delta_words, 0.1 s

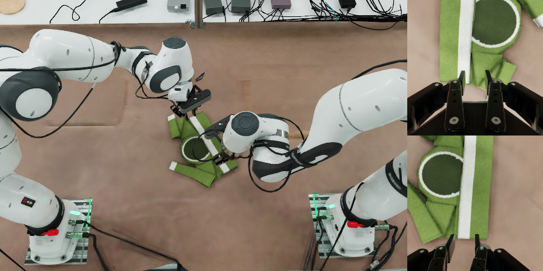R 98 1017 423, -6 99 15, 84 -3 54, 33. L -44 1021 608, 10 98 -15, -83 0 -55, 33. Camera 1125, 1 89 45, 100 -1 0

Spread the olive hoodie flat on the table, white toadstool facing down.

R left 19 down 26 away 1 tipnear 1 cw 2 tipleft 2 open 1 L right 13 down 26 away 15 tipaway 1 cw 3 open 1
